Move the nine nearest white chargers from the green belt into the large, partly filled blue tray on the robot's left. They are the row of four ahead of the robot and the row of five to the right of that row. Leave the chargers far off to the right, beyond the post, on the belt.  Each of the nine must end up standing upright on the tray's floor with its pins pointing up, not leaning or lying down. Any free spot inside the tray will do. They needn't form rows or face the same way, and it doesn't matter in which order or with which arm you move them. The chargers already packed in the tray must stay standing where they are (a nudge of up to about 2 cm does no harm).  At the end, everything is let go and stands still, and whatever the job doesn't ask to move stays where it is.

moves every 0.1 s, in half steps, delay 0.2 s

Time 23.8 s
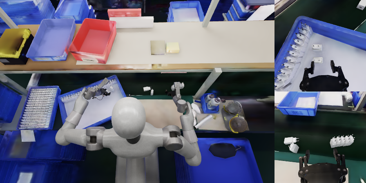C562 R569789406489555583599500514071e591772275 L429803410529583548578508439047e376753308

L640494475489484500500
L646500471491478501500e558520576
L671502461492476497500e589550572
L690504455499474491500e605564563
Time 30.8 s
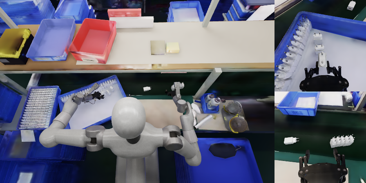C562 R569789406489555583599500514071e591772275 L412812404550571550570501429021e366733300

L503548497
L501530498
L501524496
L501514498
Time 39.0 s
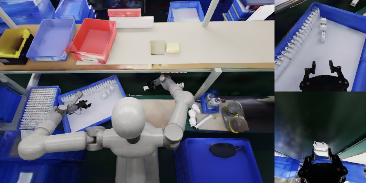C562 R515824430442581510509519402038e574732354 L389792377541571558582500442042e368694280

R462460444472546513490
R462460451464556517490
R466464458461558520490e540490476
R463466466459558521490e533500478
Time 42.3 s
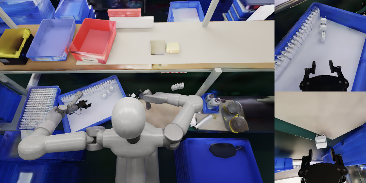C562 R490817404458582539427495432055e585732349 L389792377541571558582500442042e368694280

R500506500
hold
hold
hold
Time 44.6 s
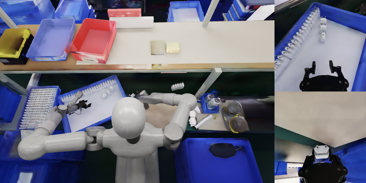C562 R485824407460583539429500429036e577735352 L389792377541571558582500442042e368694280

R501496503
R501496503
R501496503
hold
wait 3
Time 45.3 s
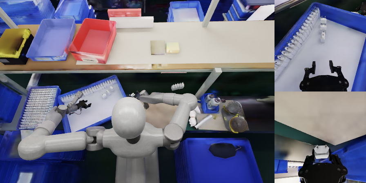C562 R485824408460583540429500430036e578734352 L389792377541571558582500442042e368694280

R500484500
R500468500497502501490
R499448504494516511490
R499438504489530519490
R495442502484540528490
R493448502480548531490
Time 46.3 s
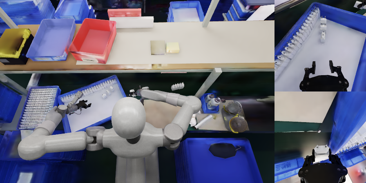C562 R483805408456579542411467468036e584735349 L389792377541571558582500442042e368694280

R462472495475544534490
R455476495475544536490
R450482493473544535490
R446488491470544536490
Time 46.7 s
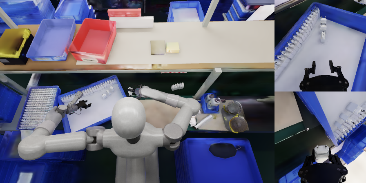C562 R477797409452575545418443506036e582741347 L389792377541571558582500442042e368694280

R441492492470544538490
R443498495470542538490
R441500494470542538490
R443502495470542538490
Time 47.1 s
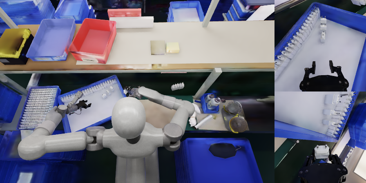C562 R467794408448571547443430543036e576749347 L389792377541571558582500442042e368694280

R441504492467542539490e442570473
R441506492466542541490e435572467
R438508489465540541490
R439508491465540541490
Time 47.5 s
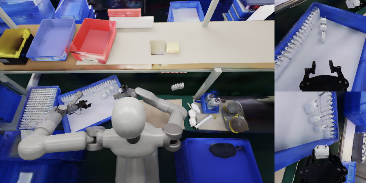C562 R456793409444566549482432571036e566761343 L389792377541571558582500442042e368694280

R439508491465538541490
R440514489462538542490
R442518490462538542490
R443522488460536541490
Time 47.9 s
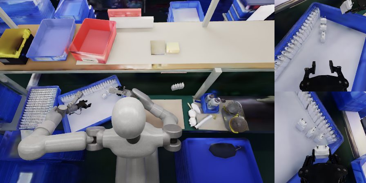C562 R445793409440561551522451585036e551773334 L389792377541571558582500442042e368694280

R445530489460534541490
R445534489463534540490e438514453
R447560488473524529490e476502485
R457584495485512514490
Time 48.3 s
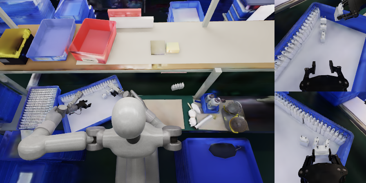C562 R435796409436556552555486583036e535780322 L389792377541571558582500442042e368694280

R478596496492504504490
R492594497
R499574496e512496513
R500554494e517494519
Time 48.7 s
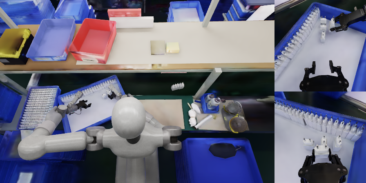C562 R428812408434554552562500578036e532780321 L389792377541571558582500442042e368694280

R505528504
R503520503
R500510500
R499504497e506496508
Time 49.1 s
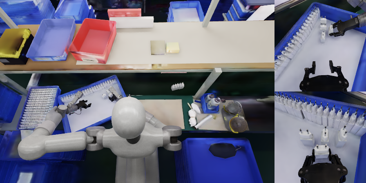C562 R428821408434555552562501578036e534780322 L389792377541571558582500442042e368694280

R499504497e506496508
R502504501
R502504501
R501504498
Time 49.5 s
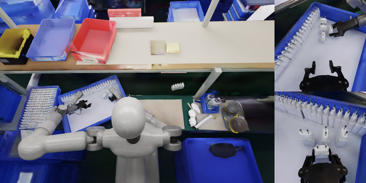C562 R428821408434555552562501578036e535780323 L389792377541571558582500442042e368694280

R501504498
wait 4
R500502500500500500523
R500502500500500500523
R500502500500500500520
R500496500500500500505
hold
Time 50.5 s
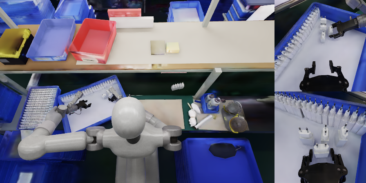C562 R428822408434555552562500578057e535780324 L389792377541571558582500442042e368694280

hold
hold
R506492494499506497500
R511484487498512495500
R518472472497518490500
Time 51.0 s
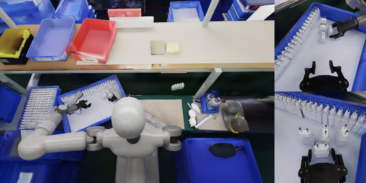C562 R429822408436556553564500577057e535780322 L389792377541571558582500442042e368694280

R523462464496522488500e497512473
R529452455494526487500e490512469
R537450454493526483500
R543452456490526486500
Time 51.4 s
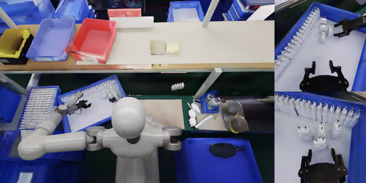C562 R434817403450562560574495567057e534782318 L389792377541571558582500442042e368694280

R549452462491524488500
R561458473493520489500
R565462478490518492500
R574472488489518496500
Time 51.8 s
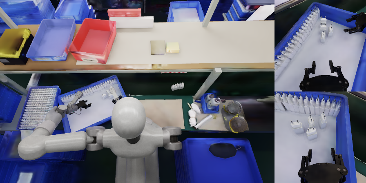C562 R447807395471571564585489551057e532784313 L389792377541571558582500442042e368694280

R575474497492516497500
R579484498491514501500e534506499
R583488504493514502500
R591492513496514501500
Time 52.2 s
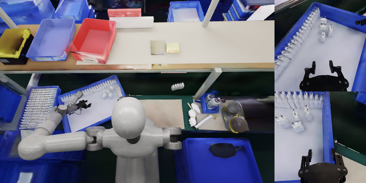C562 R461803393479576561590490543057e533785310 L389792377541571558582500442042e368694280

R586496509495514502500
R588504508494516504500
R587506505494516504500
R588510508496520505500
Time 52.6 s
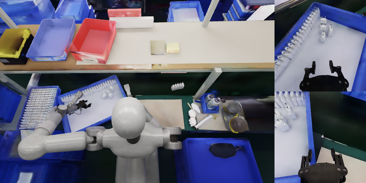C562 R478801395483577561594494533057e542787308 L389792377541571558582500442042e368694280

R587512507495522507500
R583516504499526508500
R582520503501528509500e561500477
R581522505502530507500e557498478
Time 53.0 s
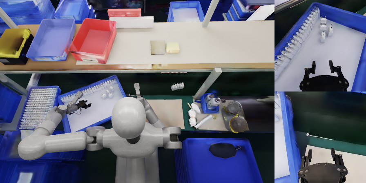C562 R498803397489578562599500517057e550788302 L389792377541571558582500442042e368694280

R584520508505532504500
R578522508505534504500
R576524508502536505500
R574522511502536505500e479506469
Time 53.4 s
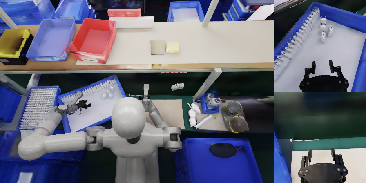C562 R512806399499576565600504496057e557788297 L389792377541571558582500442042e368694280

R575520516501536503500e465506473
R567520520500534506500
R569516526500534506500
R573512532500532506500
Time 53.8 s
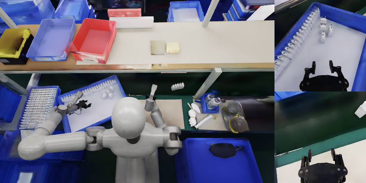C562 R528810402514574565595507471057e555789293 L389792377541571558582500442042e368694280

R570508535500532506500e463502521
R571506538500532506500e460500528
R564506540499530508500
R567502545502530507500
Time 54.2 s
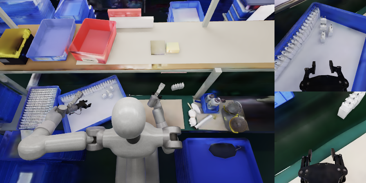C562 R545813409528576559584511447057e550789297 L389792377541571558582500442042e368694280

R567500545502530507500
R567500545499532508500
R566500547501534509500
R558498546503534510500
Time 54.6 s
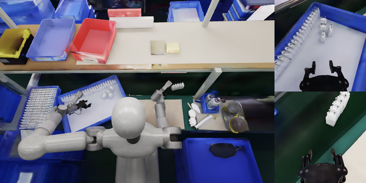C562 R560814417537577552569514429057e546787306 L389792377541571558582500442042e368694280

R557498543502534507500
R546496537502528507500
R537496532502524507500
R526498522501518504500
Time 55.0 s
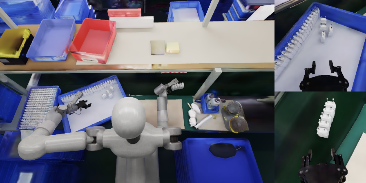C562 R571815424543579544552518417057e545784316 L389792377541571558582500442042e368694280

R516496516501512503500
R506498508501506503500
R501498504
hold
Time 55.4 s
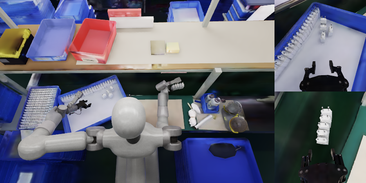C562 R576815427546579539542520411057e545781323 L389792377541571558582500442042e368694280

hold
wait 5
R507516505492506497500
R514530507485512495500
R521540514483514494500
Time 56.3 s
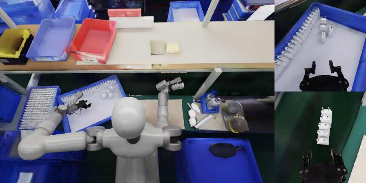C562 R577815428547580538540519410057e544780325 L389792377541571558582500442042e368694280

R524544517480514495500
R525534513487510495500
R525516513493508495500
R515508505496504499460
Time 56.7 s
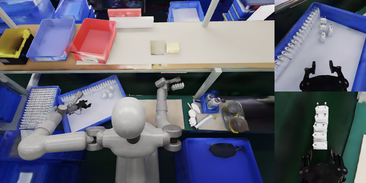C562 R581824429552582523532506405057e543774333 L389792377541571558582500442042e368694280

R507498505500500500460
R506496502501500498460
R504498501501500498464
R504500499500500500464
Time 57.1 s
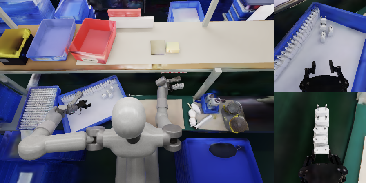C562 R583826430554582519530503405036e544771337 L389792377541571558582500442042e368694280

R504498501500500500464
R500486500506496500490
R494472500512492502490
R485458495517488506490
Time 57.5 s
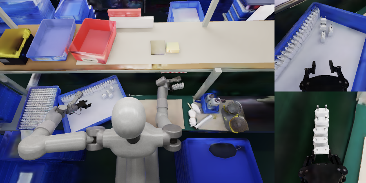C562 R583825430553582521531505405036e544773335 L389792377541571558582500442042e368694280

R477446494521484507490
R486468493513490505490
R494496494
R496504499
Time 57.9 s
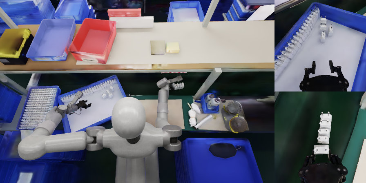C562 R581815430548580535538517409036e543777329 L389792377541571558582500442042e368694280

R496502501
R496502501
hold
hold
hold
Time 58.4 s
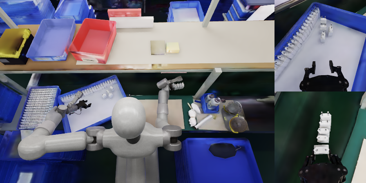C562 R580816430548580535538517409036e543778327 L389792377541571558582500442042e368694280

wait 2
R484478497506494502490
R470458494512490502490
R435442486514474503490
R405438479513460505490
R389448478509444505490
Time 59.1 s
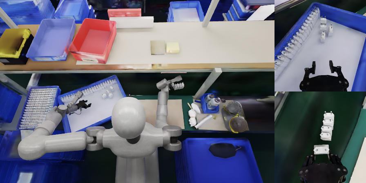C562 R575810429544579543544522413036e542780324 L389792377541571558582500442042e368694280

R387462477504434501490
R387472477501434498490e529514466
R388478475499436497490e540508482
R390484476496436492490
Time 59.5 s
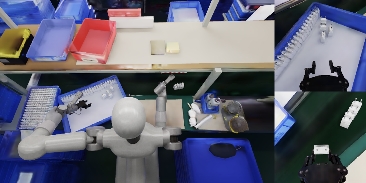C562 R547799425514578562579529445036e542785314 L389792377541571558582500442042e368694280

R385486477497438490490
R377490476498440489490e525494513
R373490476500442489490e527492525
R377494476501444485490
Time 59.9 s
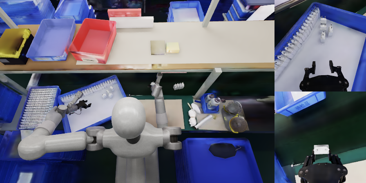C562 R525797420492579561595525481036e546785313 L389792377541571558582500442042e368694280

R375496475501446485490
R371496474501446485490e548464568
R375496477505448485490e539454577
R378494480507450486490
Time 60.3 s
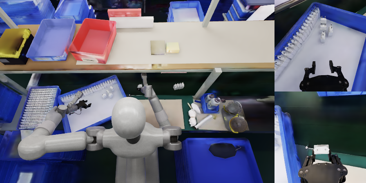C562 R496797414473581553596518521036e551782321 L389792377541571558582500442042e368694280

R376496480507452487490
R366492476508454490490
R364492476508454490490e467434575
R376504478506460494490e467434569
